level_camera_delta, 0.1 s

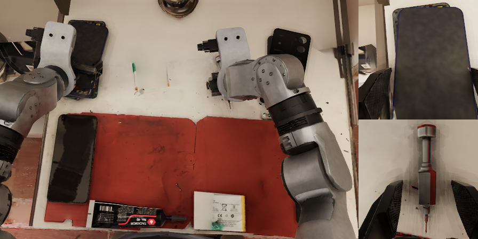R 87 664 279, -6 93 36, 99 1 14, 50. L -191 657 327, 13 72 68, 98 1 -20, 81. Camera 676, 0 95 30, 100 0 0

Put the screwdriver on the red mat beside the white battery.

R501501500500499500492 L499500499500500500492
